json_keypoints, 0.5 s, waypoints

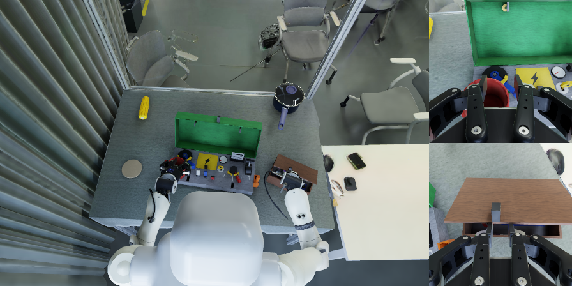R 421 -349 154, 48 -20 -85, -39 -92 0, 26. L 450 152 192, 78 -14 -61, -16 -99 2, 43. Camera -22 -19 1273, 47 2 -88, 5 -100 1
{"right": {"points": [363.0, -324.5, 256.0, 429.8, -328.0, 153.7, 411.8, -370.2, 153.7]}, "left": {"points": [356.6, 168.1, 265.2, 445.5, 120.7, 192.9, 455.4, 182.8, 191.7]}}

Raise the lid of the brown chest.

{"right": {"points": [414.7, -346.7, 297.2, 482.3, -350.0, 195.4, 464.0, -392.6, 195.2]}, "left": {"points": [382.3, 148.3, 275.0, 439.7, 107.1, 173.2, 450.0, 168.0, 173.2]}}
